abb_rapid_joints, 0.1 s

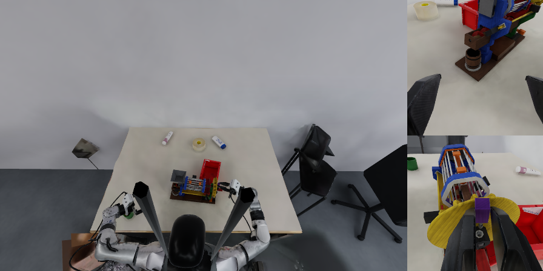R joints -55 -66 37 23 64 -5 65, 345 -122 194, 32 93 -18, 94 -31 11, 12. L joints -47 107 -85 17 -105 -37 -71, 253 274 167, 58 -75 -32, -79 -61 2, 81. Camera -49 -47 1061, 65 3 -76, 6 -100 1
T_ROB_R: MoveAbsJ [-55.2,-66.1,36.7,23.3,64.0,-5.5,64.8], vmax, fine, tool0;
T_ROB_R: g_MoveTo 11.5;
T_ROB_L: MoveAbsJ [-47.3,107.1,-84.8,16.6,-105.1,-36.6,-71.1], vmax, fine, tool0;
T_ROB_L: g_MoveTo 81.2;

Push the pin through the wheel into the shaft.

T_ROB_R: MoveAbsJ [-54.5,-65.4,37.0,24.1,63.4,-6.0,64.8], vmax, fine, tool0;
T_ROB_R: g_MoveTo 0.0;
T_ROB_L: g_MoveTo 82.2;
